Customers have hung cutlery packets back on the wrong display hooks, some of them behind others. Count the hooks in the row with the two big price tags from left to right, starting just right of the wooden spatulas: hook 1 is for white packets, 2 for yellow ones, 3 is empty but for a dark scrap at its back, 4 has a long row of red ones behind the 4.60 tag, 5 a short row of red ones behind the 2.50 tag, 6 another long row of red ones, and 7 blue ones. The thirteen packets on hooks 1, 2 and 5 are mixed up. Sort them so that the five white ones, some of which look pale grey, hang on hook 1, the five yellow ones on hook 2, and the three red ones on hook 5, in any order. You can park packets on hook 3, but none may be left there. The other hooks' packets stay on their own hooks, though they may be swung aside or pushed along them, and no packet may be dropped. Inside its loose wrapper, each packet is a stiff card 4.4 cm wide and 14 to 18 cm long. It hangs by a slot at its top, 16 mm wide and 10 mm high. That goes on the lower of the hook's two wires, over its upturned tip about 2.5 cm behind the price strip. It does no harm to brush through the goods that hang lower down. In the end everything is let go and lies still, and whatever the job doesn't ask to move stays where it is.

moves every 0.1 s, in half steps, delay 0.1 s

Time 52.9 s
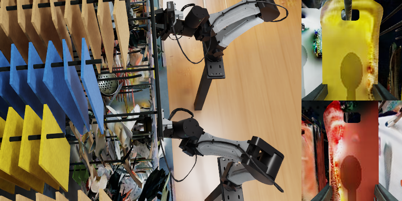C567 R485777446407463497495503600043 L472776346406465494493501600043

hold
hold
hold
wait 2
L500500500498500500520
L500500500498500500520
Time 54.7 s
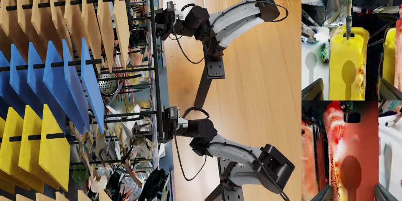C567 R485777446407463497495503600043 L483773348408461495495498600061

L513526557495496492500
L505516559495492494500
L501500556498490498500
L500494568500490500500
L503498552500492500500
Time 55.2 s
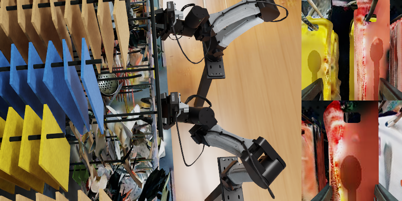C567 R485777446407463497495503600043 L484776362407465497496501600061

L502500548500492500500
L501498552500492500500
L498498572500494500500
L501504558
L501506556496494498500
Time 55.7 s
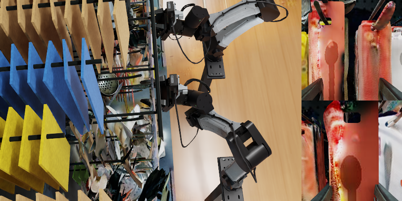C567 R485777446407463497495503600043 L484776377407463496496500600061

L501504558496494498500
L497502578498494498500
L500510564494496495500
L495512562494496495500
L491510563494496495500
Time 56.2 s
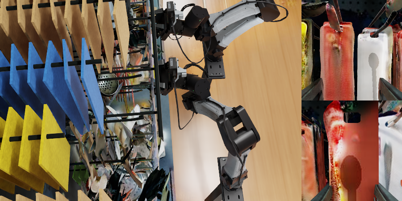C567 R485777446407463497495503600043 L483775391407463495495498600061

L488508571494496495500
L465516555490498495500
L443518529490498495500
L445516511489498493500
L441516507490500495500
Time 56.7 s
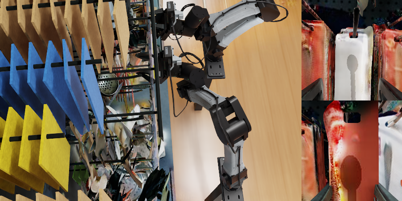C567 R485777446407463497495503600043 L479774400408462493493497600061

L447518513490504495500
L452520520490506495500
L456522518488506495500
L462520517490506495500
L466518517490506495500
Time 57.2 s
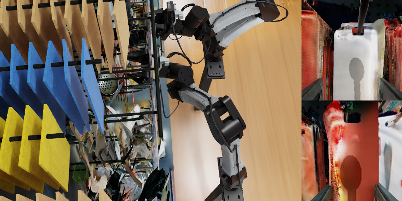C567 R485777446407463497495503600043 L469774398408463490491497600061

L474518518490506495500
L477520516490506495500
L477520516492504495500
L473518514492504495500
L473518514492504495500
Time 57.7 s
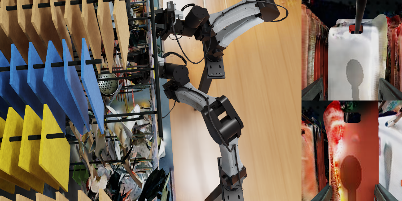C567 R485777446407463497495503600043 L465774399408462492492498600061

L477518512492504495500
L483518513492504495500
L487520513492504495500
L491520513492504495500
L491518513492502495500
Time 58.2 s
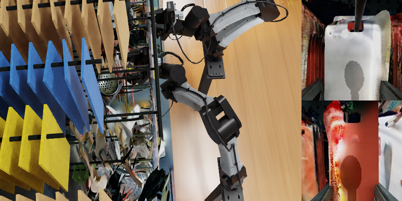C567 R485777446407463497495503600043 L463774399408462492492498600061

L491518511493502493500
L491518511493502493500
L491518511492502495500
L493518509492502495500
L493516509492502495500
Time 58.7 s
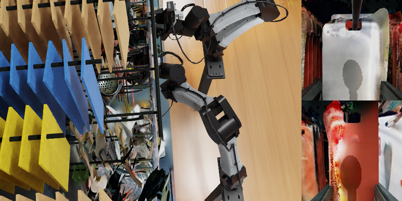C567 R485777446407463497495503600043 L462775399407463492492498600061

L493516509492502495500
L493516509492502495500
L493516509492502495500
L493516509492502495500
L493516509494502495500
L495514506
L496510504
L498508502
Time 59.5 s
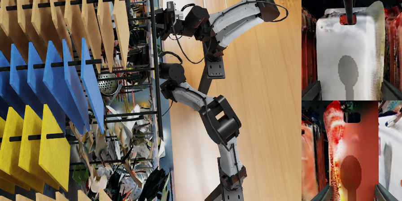C567 R485777446407463497495503600043 L462776400407464494493501600061

L498506502
L498506502
L498506502
L500506502
L500506500
L500504500
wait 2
L500504500500500500460
L500504500500500500460
L500504500500500500460
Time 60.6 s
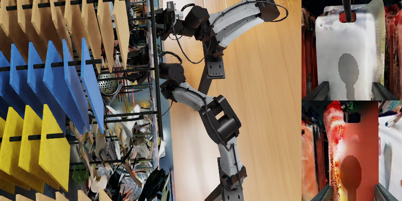C567 R485777446407463497495503600043 L461776400407464494493501600044

L500502500500500500460
L500502500500500500460
L500504500500500500460
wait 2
L516500501
L532498503
L552494502
L566490500
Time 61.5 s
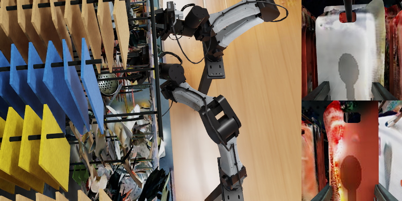C567 R485777446407463497495503600043 L462776400407464494493500600043

L578486503
L582484503
L571480496
L561476489498494498490
L553474489498494498490
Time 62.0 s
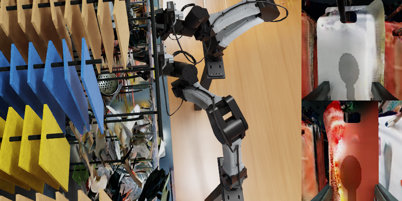C567 R485777446407463497495503600043 L474775403407464495495500600043

L551470488
L551474488
L549480488
L543486486
L540492481
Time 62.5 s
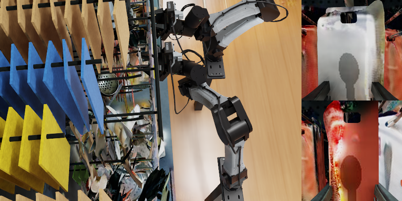C567 R485777446407463497495503600043 L481773403407464495494501600043

R501500484 L531500463
R503500468 L523498442
R503498442 L520486413506496503490
R504494428 L519474397510498505490
R504486450500508504490 L516470413512498505490
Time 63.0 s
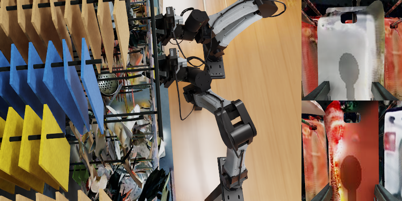C567 R485780438407465493491503600043 L484778397406466496493507600043

R506476456497512508490 L515468419512502505490
R508466455495514510490 L517476425508504505490
R508468432495510510490 L514486413504504502490
R508472428495510508490 L512482407506502503490
R508472434495512510490 L514482411506504505490
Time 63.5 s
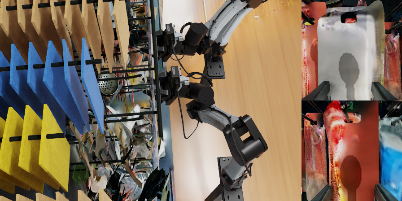C567 R485781422406467491491500600043 L486776379406466493491503600043

R509470439493512509490 L513488417504506502490
R509470447493510509490 L513492417502506502490
R510468453491510507490 L513494417500506500490
R510470459492508505490 L513494421500506500490
R509466467494506505490 L511498423500506500490
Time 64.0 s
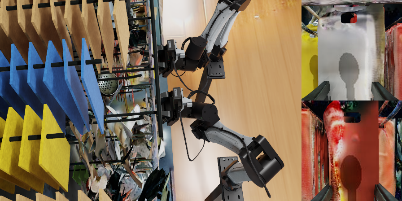C567 R485779407407465493493500600043 L487774360407464491490501600043

R506466476496506504490 L511502425500508500490
R506466480498506502490 L508506428498508498490
R501476486 L510506433500508498490
R497488488 L509504445500510498490
R495498492 L508508457498510498490
